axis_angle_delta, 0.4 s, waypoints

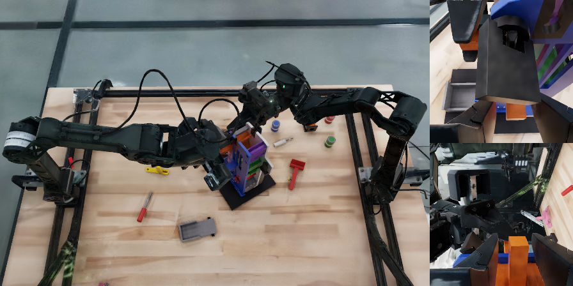R 114 -26 228, -53 85 -2, 1 -1 -100, 28. L 50 5 227, 35 -61 -71, -86 -51 1, 28. Camera -310 11 1041, 43 1 -90, 0 -100 -1

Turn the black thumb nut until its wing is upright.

right position: 2.8 -3.4 0.2; rotation: -0.40 0.24 -0.89 3.1; gripper: 2.8
left position: -1.3 2.4 2.8; rotation: -0.73 0.63 0.24 3.8; gripper: 2.9
